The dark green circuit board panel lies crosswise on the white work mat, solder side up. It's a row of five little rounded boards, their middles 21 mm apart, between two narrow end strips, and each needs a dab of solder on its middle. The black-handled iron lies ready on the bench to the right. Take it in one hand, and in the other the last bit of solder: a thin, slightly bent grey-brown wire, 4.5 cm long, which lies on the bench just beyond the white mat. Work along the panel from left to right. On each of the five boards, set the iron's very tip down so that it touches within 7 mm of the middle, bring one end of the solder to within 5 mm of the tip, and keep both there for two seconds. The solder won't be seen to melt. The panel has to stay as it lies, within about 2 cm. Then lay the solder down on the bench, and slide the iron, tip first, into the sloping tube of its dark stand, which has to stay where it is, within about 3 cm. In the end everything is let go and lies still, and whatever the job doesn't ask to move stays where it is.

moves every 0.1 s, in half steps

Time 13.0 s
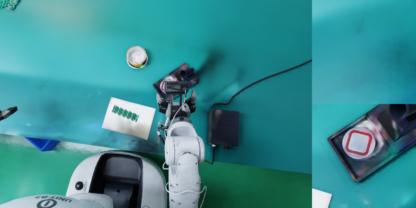C580 R519691295496561579600502503120e522682171 L369684288529560574592503461120e362670167

R501504487498496499460 L527508503498510504460
R504508476498490499460 L555516508498518510460
R508514460496486498460 L594528514496526514460
R512518451495486496478 L618534518495530513476
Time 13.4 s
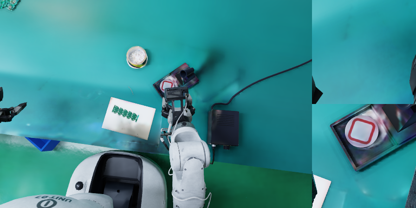C580 R519693289490562578599502511073e524681166 L382689290534564569586509449073e361671171

R513520445495484496489 L629536518495536513489
R511520444494482498500 L629536518496538516500
R513522445494480498500 L627536517494540519500
R513522445495480496500 L629534518494542519500
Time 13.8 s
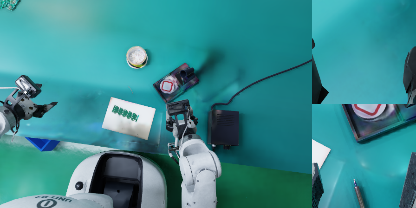C580 R521697278480565574597501525066e528676156 L407697293542572555568516428066e361675186

R513524445493480495500 L626534521494544519500
R510524446493480497500 L626536521493544521500
R513524449494482498500 L624536520495544522500
R514528447493482495500 L627534519496544520500e530488619
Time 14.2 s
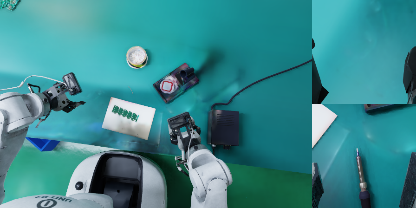C580 R522701268471568568592500539066e533671147 L433705296545581538539520410066e368676207

R511530453493484497500 L624536520493544521500e532478623
R510528461494484498500 L619538522495542522500
R508526471496486498500 L621538523496540520500
R507524479496490498500 L622540520494538519500e577452605
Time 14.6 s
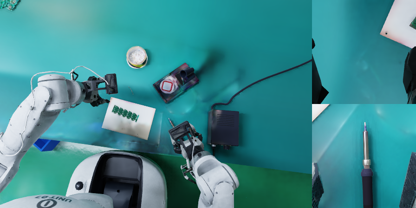C580 R523706261465570562587499550066e535667143 L457713300542588521508519402066e379671228

R504514491496494498500 L608538518495534517500e571442600
R503504497 L587534520497532518500
L565532515497528516500
L554528510497524512500
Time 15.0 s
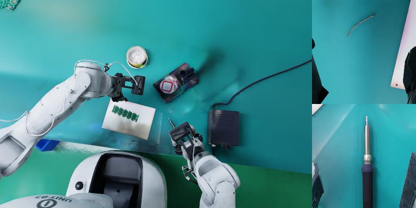C580 R524707260464571560586500551066e536666143 L475720303536593510485516402066e393661243

L525518507499512508500e529464534
L507504505e502480520
L495500507
hold
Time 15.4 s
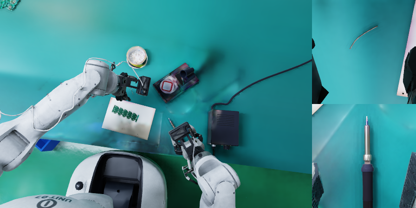C580 R524707260464571560586500551066e536666143 L477722303533594508481515403066e396657247

hold
hold
R506522492500500500470 L495510507498504504460
R513544484500500500470 L493522512499510508460
R518578473499500502481 L488536519499514513468
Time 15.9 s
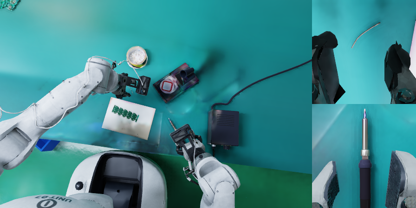C580 R526713258464571561585498552038e535666142 L476725305530595506476514404031e399654248

R520596467 L487544521498514514487e544448530
R516592468e505488487 L488542517497512516500e553444525
R510576476e520484493 L486536518501514518500
R504554484 L492524508501510513500
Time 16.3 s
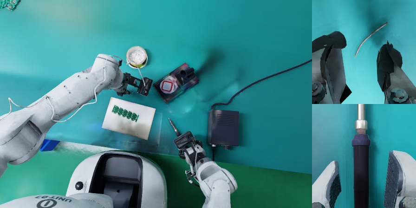C580 R529729254464571561586499552036e535665140 L474733307522598502466510406023e409645252

R501538492 L494516504501504509500
R499516497 L497508501
R498506499e511494500
Re511494500
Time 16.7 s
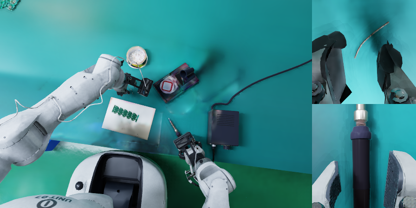C580 R529732253464571561586499552036e536665140 L474735308519598502465509407023e413643251

R497502497
R497502497
hold
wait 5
R499502502 L502502501
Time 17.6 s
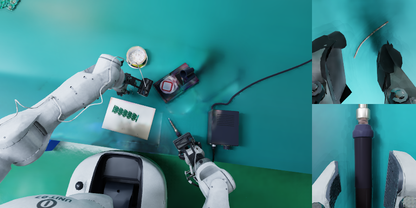C580 R529732253464571560586500552036e536664140 L474735308519598502465509407023e414643251

R498504504 L502506501
R498506506 L502506501
R497506507 L502508501
R498506506 L502508501
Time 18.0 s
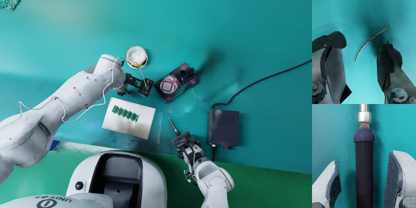C580 R528733254464571560586500552036e536665141 L474736308519598502464509407023e416641250

R499506506 L500504500
R499506506 L496502498
R498506504498500499495 L496502498498500499495
R500506500498500499495 L501506498499500497495e510496496
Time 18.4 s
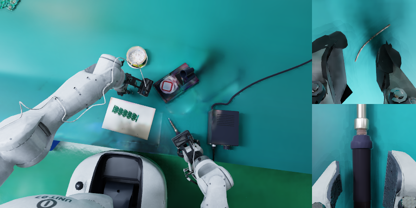C580 R528733255464571561586499552033e536666142 L474736308520598502464509407020e417641250

R499506497498500499490 L500506500500500500490
R499506497498500499490 L500504500500500500490
R500506496498500499490 L498504499500498500492
R498506495498500499490 L497504501500498500494
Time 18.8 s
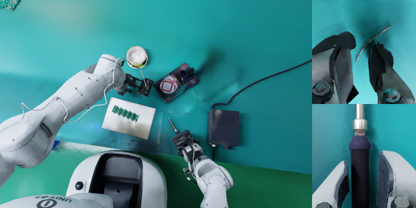C580 R528733255464571561586499551020e536666142 L474736308520598502464509407009e418641250

R498506495497500501490 L501504498500500500495
R498506495497498501491 L499502497500500500495
R500506496498498499493 L499502497500500500495
R502506496498500499493 L499504497e503500497
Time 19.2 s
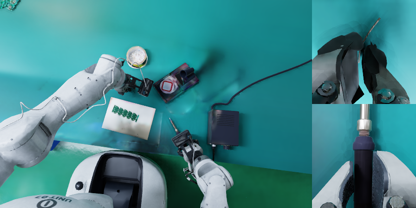C580 R528733255464571561586499552014e536666142 L474736308520598502464509407000e417641250

R502506496498500499495 L499504497e510496496
R500506496498500499495
R500506496498500499505
R502506496
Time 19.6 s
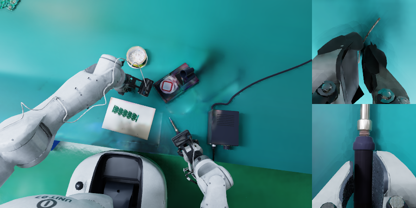C580 R528733255464571561586499552014e536666142 L474736308520598502464509407000e417641250

R502506496 L499500497
R502504496 L499498497
R502504494 L499500497e510496496
R500500500 L500500500
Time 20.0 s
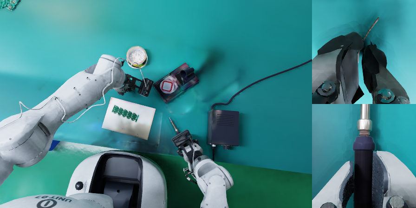C580 R528733255464571561586499552014e536666142 L474736308520598502464509407000e416642250

hold
hold
hold
hold
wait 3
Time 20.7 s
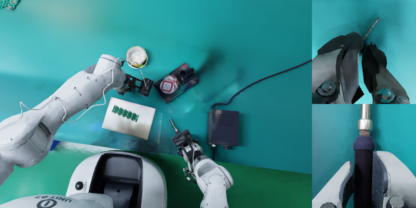C580 R528733255464571560586499552014e536666142 L474736308520598502464509407000e416642250

L496500494497484501500
L493500486495470502500
L494500482494464499500
L502500486494466498500
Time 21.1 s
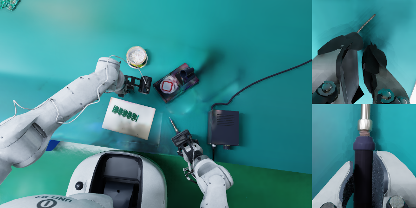C580 R528733255464571560586499552014e536666142 L472736306517599503484506401000e411646250

L504500491494480498500
L502502490494480498500
L498502488494470499500
L498504488496480498500
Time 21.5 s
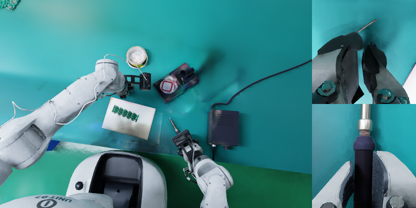C580 R528733255464571560586499552014e536666142 L473736305517598504501504400000e410649249

L496504490496478498500e482508501
L492502488494468499500e480510500
L491502492495482502500
L494506493
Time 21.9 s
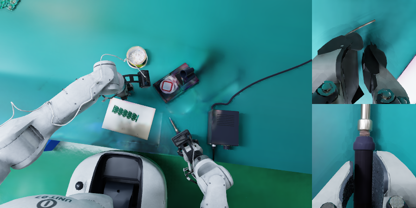C580 R528733255464571560586499552014e536666142 L472736304518598504516501401000e408650249

L495504496
L495502496
L500500500500500500500
hold
L498498499
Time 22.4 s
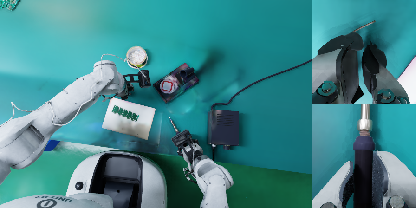C580 R528733255464571560586499552014e536666142 L473736304518598504516501401000e408650249

L496496498
L496496498
hold
hold
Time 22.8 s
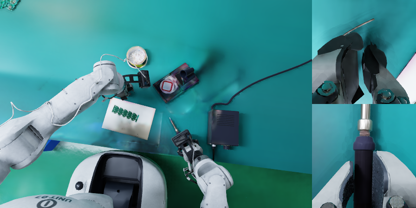C580 R528733255464571560586499552014e536666142 L472736304518598504516501401000e408650248

hold
hold
hold
hold
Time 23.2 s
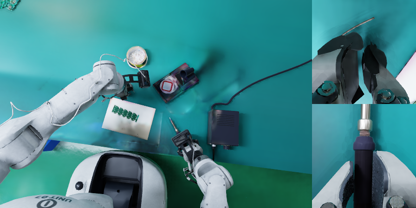C580 R528733255464571560586499552014e536666142 L472736304518598504516501401000e407650249

hold
hold
L500496500500500500508
L500490500500500500508
L507490505500500500540
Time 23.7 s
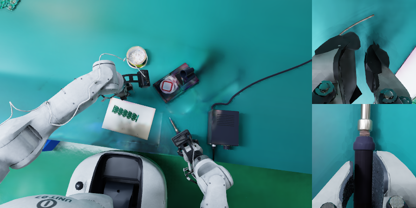C580 R528733255464571560586499552014e536666142 L472735304517598503516500401010e407650249

L513494510501500498540
L518498514501500498533
L515502515500500500514
L507500509500500500505
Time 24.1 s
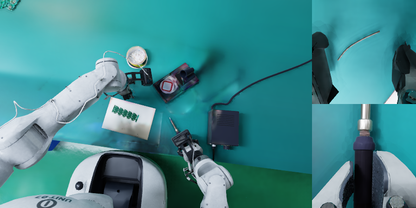C580 R528733255464571560586499552014e536666142 L475735305519598503517500401048e413647249

L500498504
hold
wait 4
L500502500
L502506501
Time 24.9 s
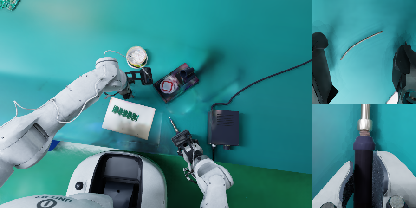C580 R528733255464571560586499552014e536666142 L475735306519598503517500401048e413646249

L502508501
L501506503
L499508502
L498506499
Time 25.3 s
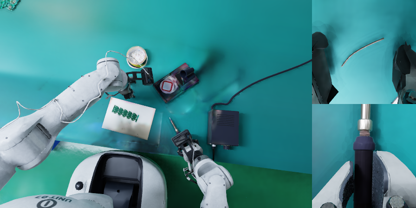C580 R528733255464571560586499552014e536666142 L476736306519598504516500401048e416644249

L494502498
L494508498499500502495
L498512499500500500495
L499508497500500500490
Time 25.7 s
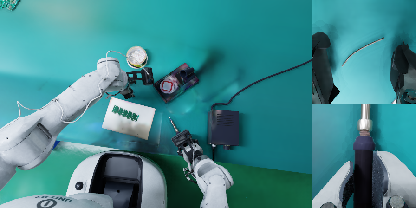C580 R528733255464571560586499552014e536666142 L476736306519598504516501401044e416644249

L494506498500500500490
L494504498500500500490
L494506499499498502490e508496497
L494506499499498502490e512494497
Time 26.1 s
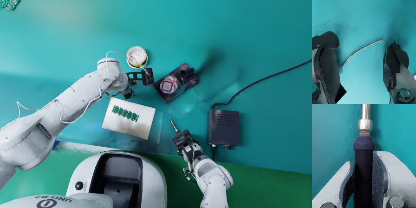C580 R528733255464571560586499552014e536666142 L476736306519598504516501401031e416645249

L494506499499498502490
L492506499500498500490e504496500
L494506499499500502490
L494506499499502502490e512492497
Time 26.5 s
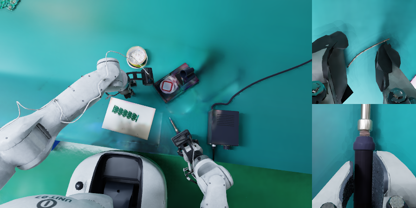C580 R528733255464571560586499552014e536666142 L476736306519598504516501401019e416644249

L494504499499500502490
L494504498499498502491
L495502496499498502493
L495502496498500499494
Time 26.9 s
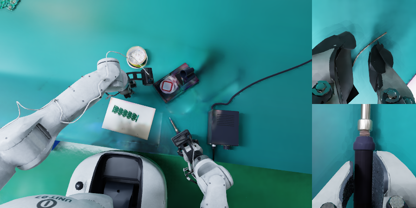C580 R528733255464571560586499552014e536666142 L476736306518598504516501401008e415645249

L497502497498500499495e510494498
L497502497500500500495e514492497
L497504497499500502495e517490496
L498504499e521488496
